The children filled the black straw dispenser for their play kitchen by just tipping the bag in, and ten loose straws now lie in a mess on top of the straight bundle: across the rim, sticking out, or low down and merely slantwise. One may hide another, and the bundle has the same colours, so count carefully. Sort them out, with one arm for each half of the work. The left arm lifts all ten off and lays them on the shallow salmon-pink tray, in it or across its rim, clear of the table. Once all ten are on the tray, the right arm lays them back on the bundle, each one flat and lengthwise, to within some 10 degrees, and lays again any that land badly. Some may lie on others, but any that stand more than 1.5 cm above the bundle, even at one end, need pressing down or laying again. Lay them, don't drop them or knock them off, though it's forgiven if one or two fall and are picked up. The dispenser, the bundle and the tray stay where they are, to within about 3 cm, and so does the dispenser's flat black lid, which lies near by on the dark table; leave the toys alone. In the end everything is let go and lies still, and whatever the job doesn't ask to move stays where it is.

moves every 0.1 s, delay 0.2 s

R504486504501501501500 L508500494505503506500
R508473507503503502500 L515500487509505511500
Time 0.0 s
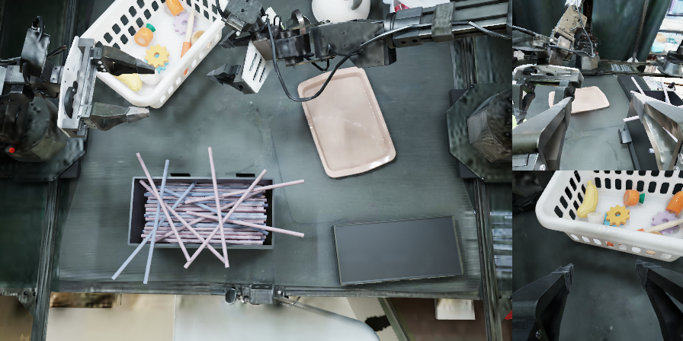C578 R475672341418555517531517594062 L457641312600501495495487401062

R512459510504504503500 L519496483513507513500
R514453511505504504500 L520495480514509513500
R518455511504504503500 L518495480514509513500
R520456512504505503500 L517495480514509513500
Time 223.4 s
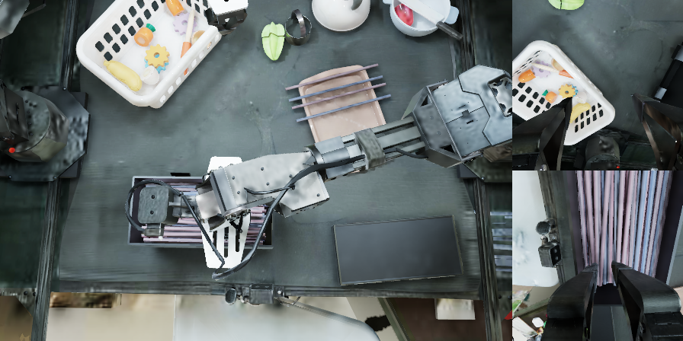C578 R484662266488599494502507600012 L482639342500600500526500403062

R499498500
hold
hold
hold
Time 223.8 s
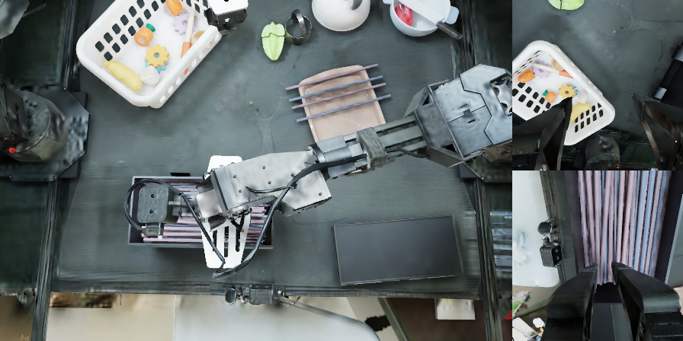C578 R484661266487599493502507600012 L482639342500600500526500403062

hold
R510500511501499501500
R521499522501497501500
R518499519501497501500
R519503524501498499500
R524507527501497499500
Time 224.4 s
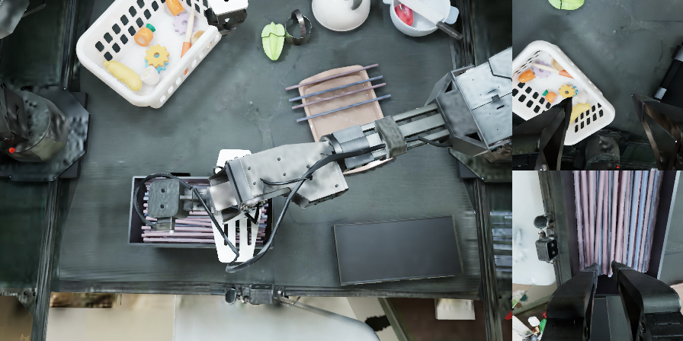C578 R488659269484599493499507600012 L482639342500600500526500403062

R528508531501497499500
R529507533501497499504
R530510533501498498500
R531512533501497498500
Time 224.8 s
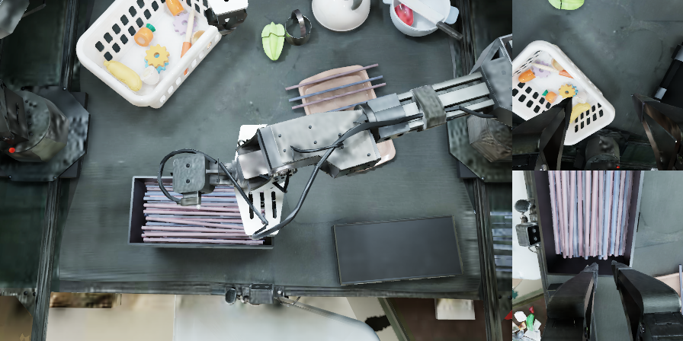C578 R496659279484598494495505600014 L482639342500600500526500403062

R522512522
R522514522501498498500
R525516525501498498500
R529517530501498498500
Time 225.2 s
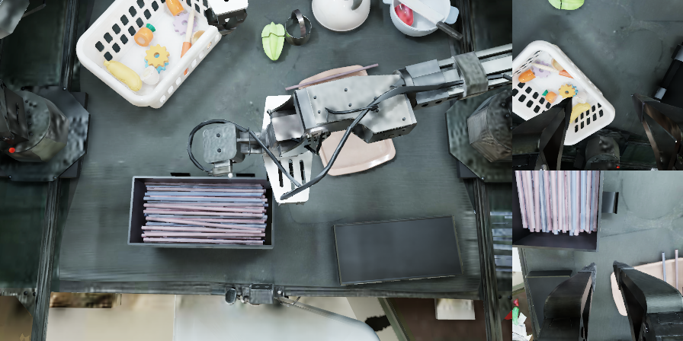C578 R505660288483598494492505600016 L482639342500600500526500403062

R521515522
R522518521501498497500
R525522523501497497500
R529525528501497497500
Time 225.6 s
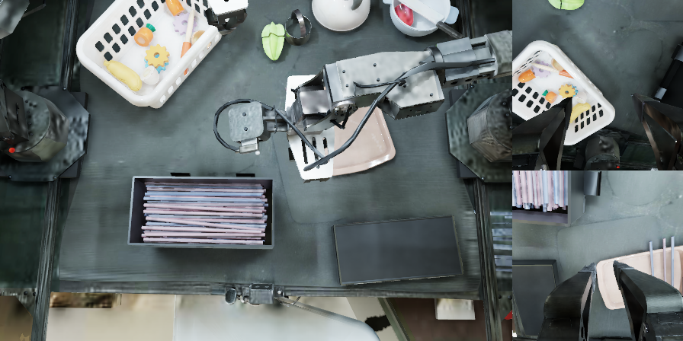C578 R512662296482598495489503599016 L482639342500600500526500403062

R521521521
R521524519500499497500
R523529521500498497500
R527532526500498497500
